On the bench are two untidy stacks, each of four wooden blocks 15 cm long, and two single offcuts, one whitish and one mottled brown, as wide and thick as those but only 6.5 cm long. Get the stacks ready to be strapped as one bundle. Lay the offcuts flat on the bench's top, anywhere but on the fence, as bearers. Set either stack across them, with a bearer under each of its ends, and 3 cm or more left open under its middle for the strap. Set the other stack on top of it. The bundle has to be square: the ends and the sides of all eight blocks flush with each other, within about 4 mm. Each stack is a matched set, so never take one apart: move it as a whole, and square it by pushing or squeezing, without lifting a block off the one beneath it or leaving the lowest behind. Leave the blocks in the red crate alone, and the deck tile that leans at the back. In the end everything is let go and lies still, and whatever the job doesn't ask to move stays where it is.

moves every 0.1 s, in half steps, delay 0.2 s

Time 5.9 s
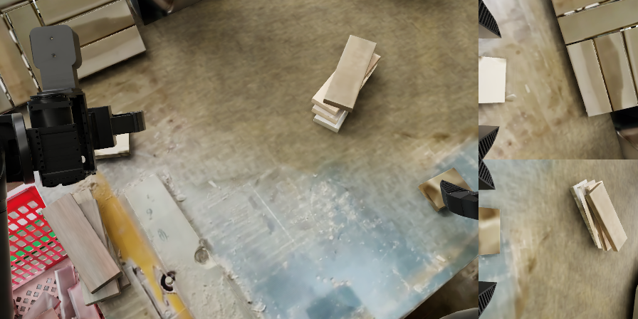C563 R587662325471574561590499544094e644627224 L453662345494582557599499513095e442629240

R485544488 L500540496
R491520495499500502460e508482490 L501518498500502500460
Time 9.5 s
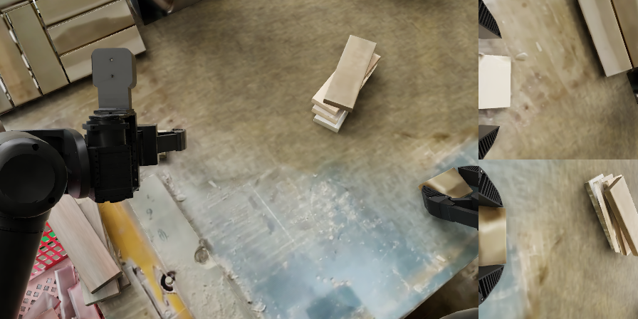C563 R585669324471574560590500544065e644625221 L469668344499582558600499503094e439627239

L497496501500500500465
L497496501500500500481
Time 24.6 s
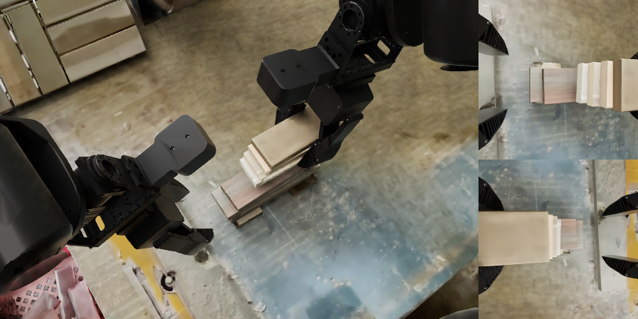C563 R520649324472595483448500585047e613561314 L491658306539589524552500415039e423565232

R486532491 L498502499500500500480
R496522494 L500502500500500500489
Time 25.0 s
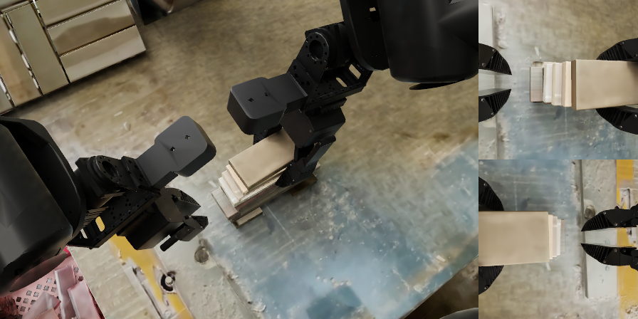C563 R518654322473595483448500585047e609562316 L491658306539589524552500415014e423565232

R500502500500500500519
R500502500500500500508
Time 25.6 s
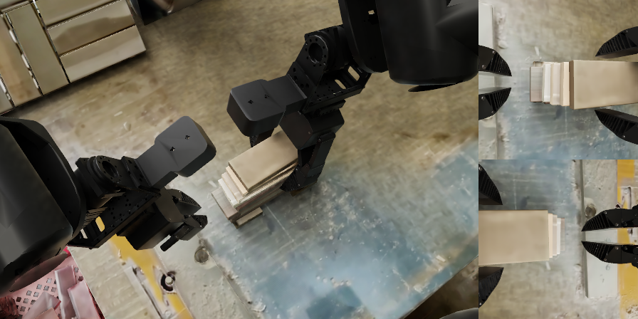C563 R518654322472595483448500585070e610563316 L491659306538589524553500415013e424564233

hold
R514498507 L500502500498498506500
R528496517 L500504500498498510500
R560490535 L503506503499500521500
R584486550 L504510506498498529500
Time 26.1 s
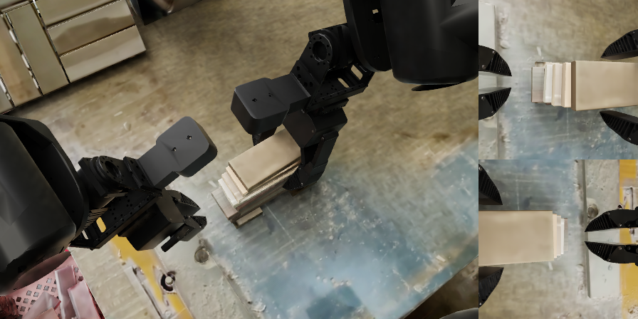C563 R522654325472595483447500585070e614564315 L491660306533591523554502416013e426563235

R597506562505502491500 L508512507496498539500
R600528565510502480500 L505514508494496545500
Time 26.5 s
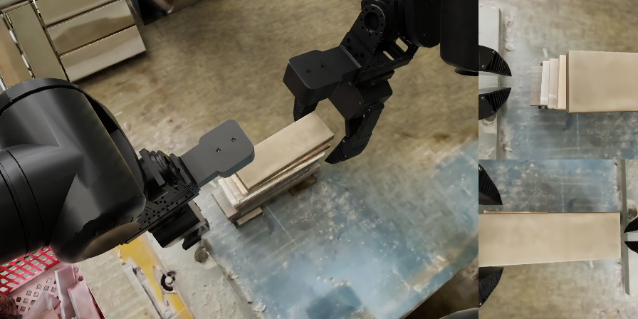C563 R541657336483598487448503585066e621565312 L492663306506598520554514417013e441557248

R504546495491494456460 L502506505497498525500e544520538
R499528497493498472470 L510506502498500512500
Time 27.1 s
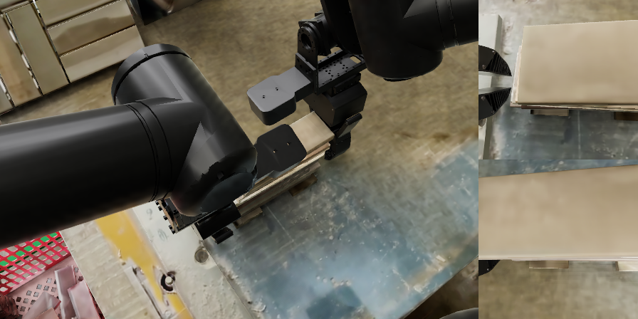C563 R540665334511598481449522583014e599562319 L494665309489598519552522417013e452561257

R479500488 L526502512
R483498489e492508504 L520498510
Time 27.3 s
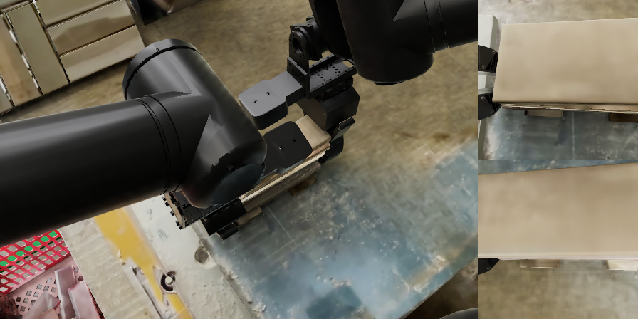C563 R538666333511598481449522583014e598562319 L495665310489598519552522417013e453562258

R483498489 L518498509
R483498487 L519498507
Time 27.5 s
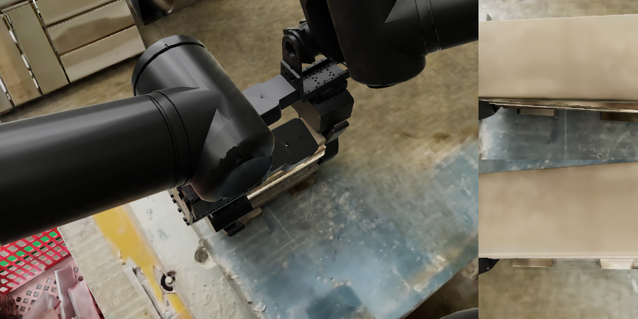C563 R536666333511598482449522584013e596563320 L496665311489598519552522417013e454564260

R490498492 L517498506e504514506
R493498495 L516498504e500512504
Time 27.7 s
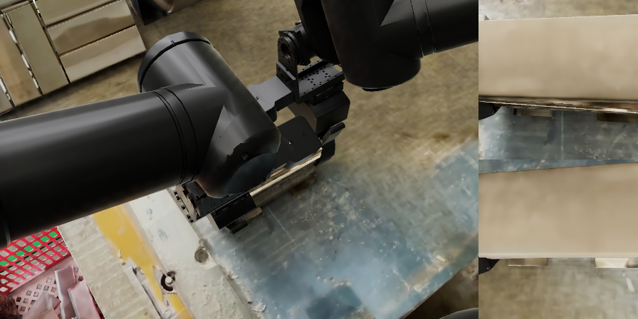C563 R535665332511598482450522584013e596564320 L497665311488598519552522417013e455564260

R493498495 L516498504
R493498495 L514498503
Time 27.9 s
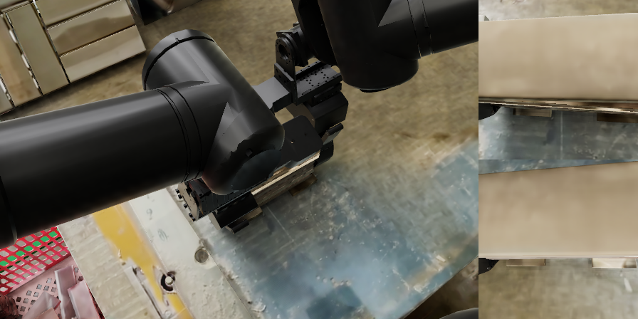C563 R535665332511598482450522584013e596564320 L497665311488598518552522417013e455565260

R493498495 L514498503
R494498493 L514498503
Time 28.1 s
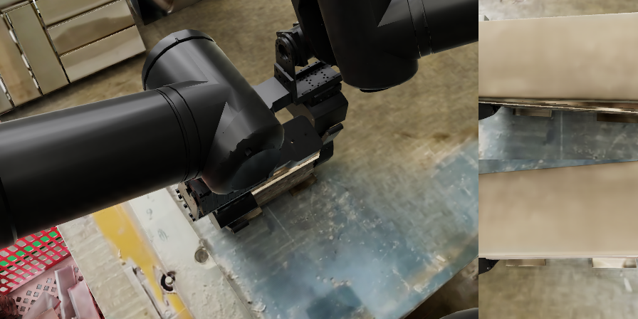C563 R535665332511598481450522584013e596564320 L497665311488598518552522417013e455565260

R496498494 L514498503
R495498496 L514498503
R493498495 L514498503
R494498493 L514498503
R496498494 L514498503
R495498496 L514498503
R495500496 L514498503
R495500496 L515498506
R493498495 L515498506
R493498495 L515498506
R494498493 L515498506
R494498493 L515498506
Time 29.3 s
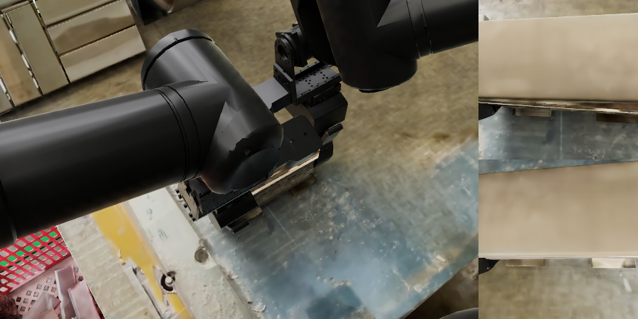C563 R535666332511598481449522583013e596564320 L497665311488598518552522417013e455565260

R493498495 L515498506
R493500495 L515498506
R493500495 L515498506
R494498493 L515498506
R494498493 L515498506
R493498495 L515498506
R493498495 L515498506
R494498493 L515496506
R494498493 L515496506
R493498495 L515498506
R506498502 L503496497
R518496509499498504500 L491494490
R517496511493502525540 L491494490508504473540
R511496511487508546540 L491496495513506454540
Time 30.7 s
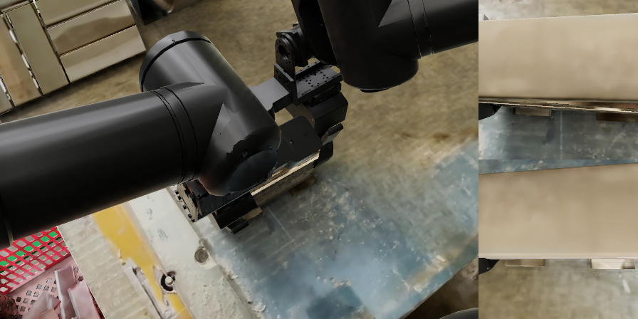C563 R536665332510598481448521583013e599564319 L497665310490598519552521417013e451566258

R508496507483510558540 L493500489515506442540
R505498504481508561530 L505500487517508438531e371588383
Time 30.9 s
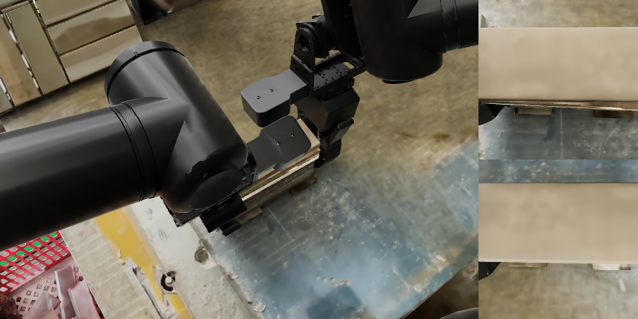C563 R536664333493597476446516583042e610568317 L496664311507597525553517417041e439569251

R507500505481510561519 L501502485515506437520e394596377
R506500507480512559510 L506502485516506435510
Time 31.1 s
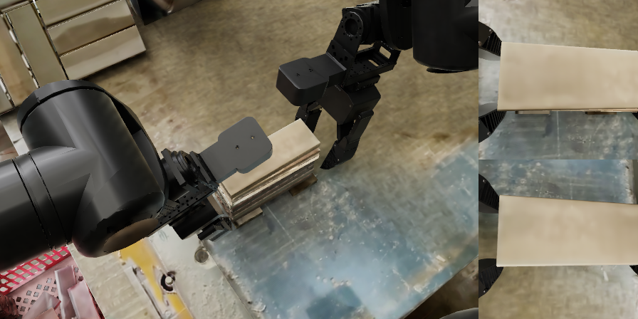C563 R535663333470590470444509583062e623574313 L496663311530590531554511416061e426577240

R486508493480510548500 L521510501515504448500
R466516481482506536500 L539522515512502462500
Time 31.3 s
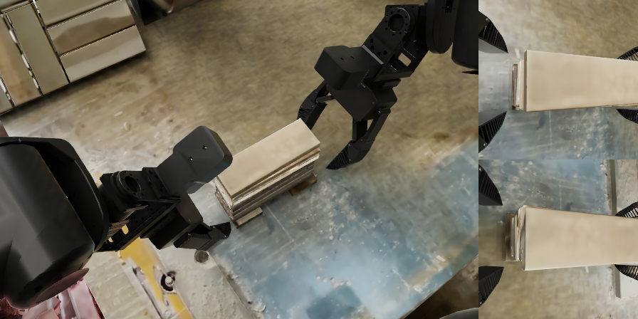C563 R535662333449578465445502584071e630580309 L498661311552578536553504415071e418586229

R468516477489502519500 L539518515506502479500
R480514484495500507500 L524516511501500492500
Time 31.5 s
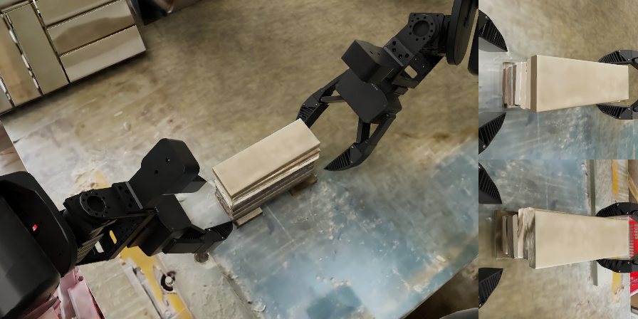C563 R531663331437567461447500585072e631584308 L502662313563567540552501415071e415592224

R483506487 L521506512e508520514
R486506491 L517504511e508516514
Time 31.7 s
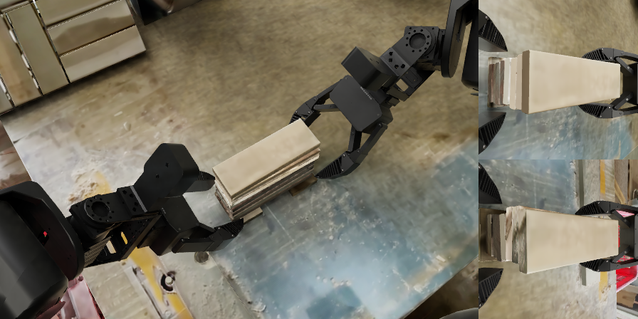C563 R528664329435564460447499585072e630585309 L505664314565564540552500415071e416595225

R493504495 L509502505500500500469
L502504501499500502469
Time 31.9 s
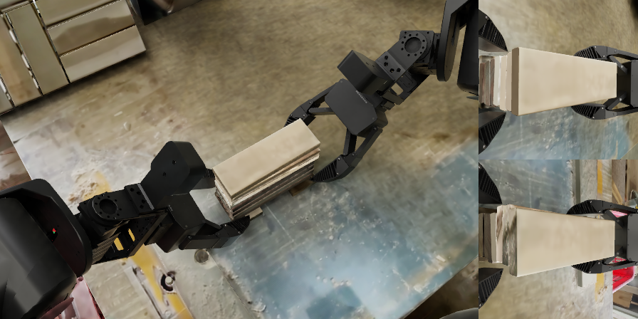C563 R526664328434564460447499585072e630585309 L507664315566564540552500415071e417597226

R504502501 L498504499497498501476
L498504499499500502491
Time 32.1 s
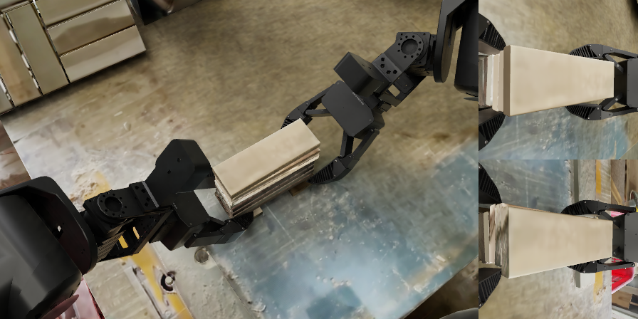C563 R526664328434564460447499585072e629585310 L507664315566564540552500415048e417597227

R504502501 L498504499499500502525
R504504501 L498504499499500502525
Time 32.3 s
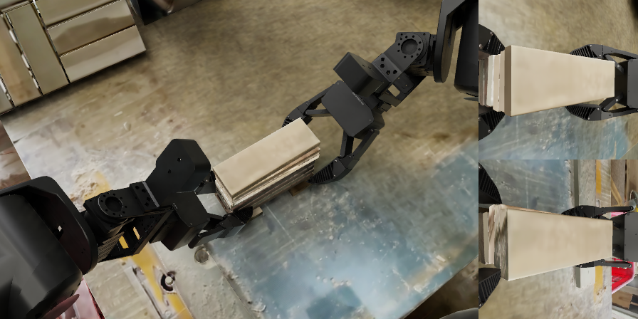C563 R526664327434564460447499585072e629585310 L507664315566564540552500415047e417597227

R504504501499502497469 L498502499500500500519
R504504501499502497469 L500500500500500500508
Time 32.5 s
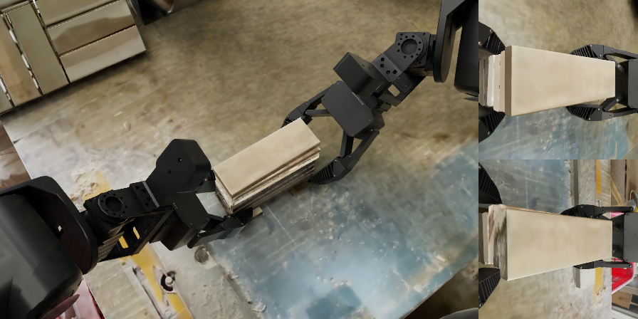C563 R526664327435564460447499585072e629585310 L507664315565564540552500415064e417597227

R502502501500500500476 L498464499
R500502500500500500491 L498428499
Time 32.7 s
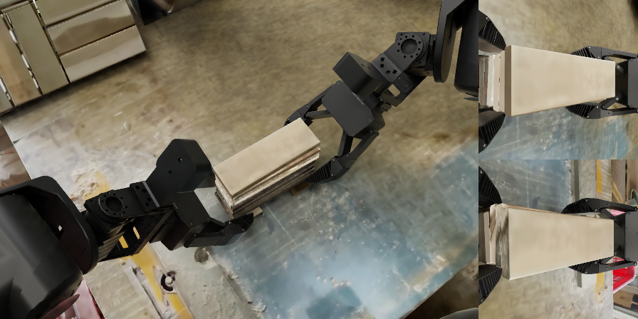C563 R526664328435564460448500585049e629585310 L507664315565564540552500415071e417597227

R500502500500500500525 L500438504
R500502500501500498525 L499476502
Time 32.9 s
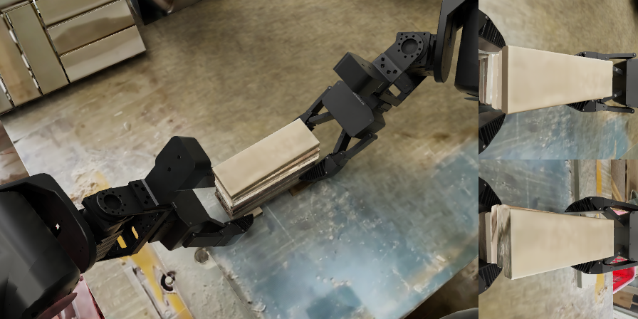C563 R526664328435564460447500585049e629585310 L507656315565564540552500415071e417593227

R500500500501500498520 L499500497500500500469
R498498499500500500508 L498500499500500500469
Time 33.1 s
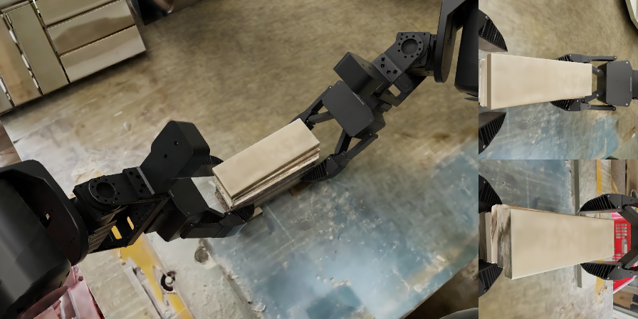C563 R527665328435565460448500585065e629585310 L507655315565564540552500415071e416592226

R500462500 L500500500500500500476
R500428500 L500500500500500500491
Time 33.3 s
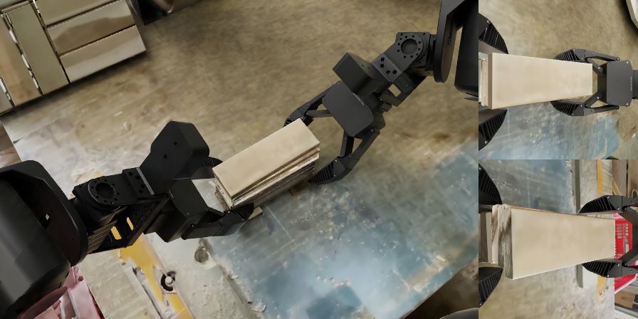C563 R527663327435565460448501585072e630585309 L507655315565564540552500415048e416592226

R497442503 L500500500500500500525
R497478501 L500500500500500500525
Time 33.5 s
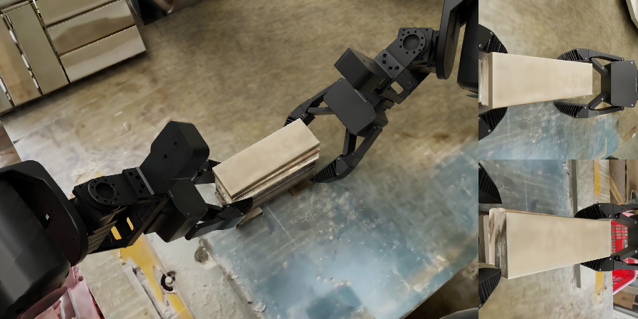C563 R527657328435565460448500585072e632583308 L507655315565564540552500415049e416592226

R501498498500500500469 L500498500500500500519
R500498500500500500469 L500498500500500500508
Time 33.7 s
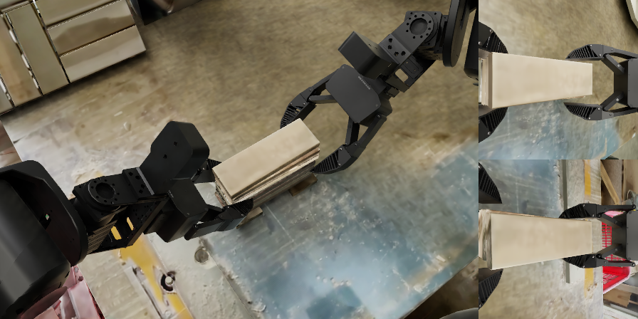C563 R526655328435564460448500585069e632583307 L507655315565564540552500415067e416592226

R500498500500500500476 L500462500
R502500501500500500491 L500426500
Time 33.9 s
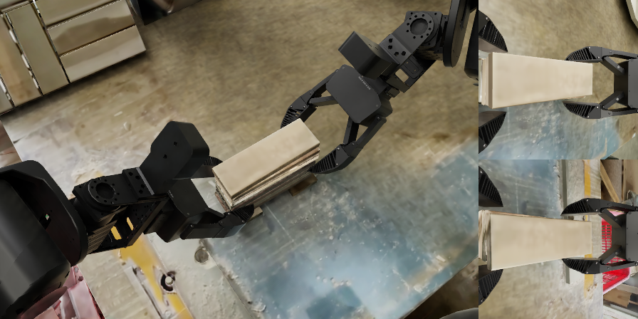C563 R526655328435564460448500585048e632583307 L507654315565565540552500415071e416592226

R500500500500500500525 L500440506
R500500500500500500525 L499478504e499504497
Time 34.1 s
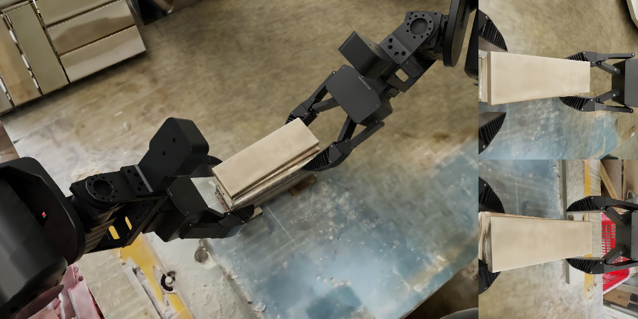C563 R526655328435564460448500585049e632583307 L507647315565564540552500415071e416589226

R500498500500500500520 L499500497498500499469e499512497
R500498500500500500508 L502498501501500498469
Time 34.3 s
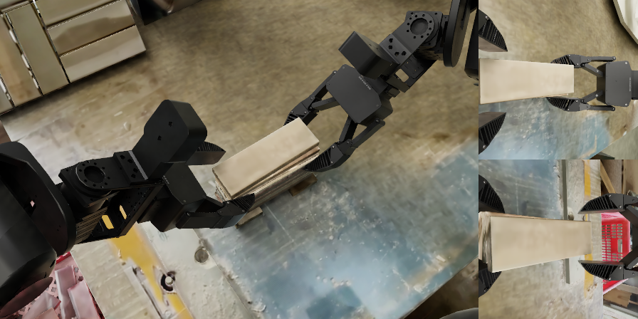C563 R526655328435564460448500585065e632583307 L507646315565565540552500415071e416589226

R500462500 L502500501500500500476
R500426500 L500498500500500500491
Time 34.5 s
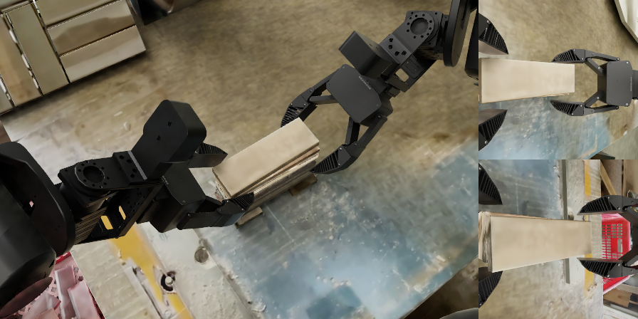C563 R527654328435565460448501585072e633582307 L507646315565564540552500415048e416589226

R495444502 L500500500500500500525
R496480500 L500500500500500500524
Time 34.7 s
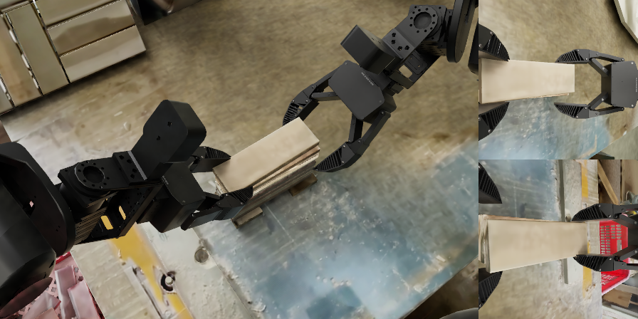C563 R527647328435564460448500585072e634581306 L507646315565564540552500415050e416589226

R500500500500500500469 L500498500500500500519
R500500500500500500469 L500498500500500500508
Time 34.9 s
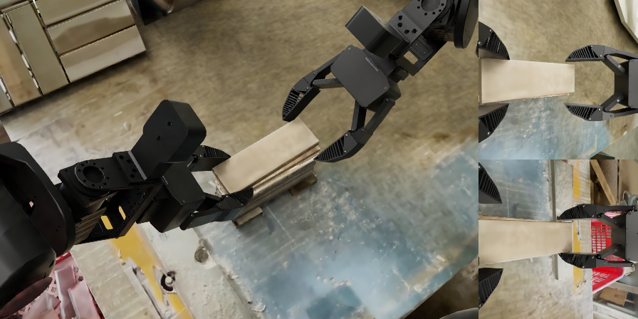C563 R526646328435564460448500585069e634581305 L507646315565564540552500415067e416589226

R500500500500500500476
R500500500500500500491 L500498500
